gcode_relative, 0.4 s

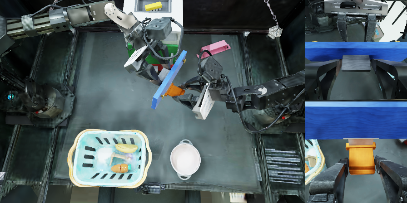R -25 -66 258, 30 80 -53, 88 -44 -17, 40. L 10 -18 301, -47 -64 -60, -87 44 22, 50. Camera -244 3 777, 34 2 -94, 3 -100 -1

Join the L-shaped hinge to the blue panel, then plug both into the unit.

T1 G91 G1 X0.1 Y-0.3 Z-0.4 A0.0 B0.0 C0.0 S0.0
T2 G91 G1 X0.0 Y0.0 Z0.0 A0.0 B0.0 C0.0 S7.6
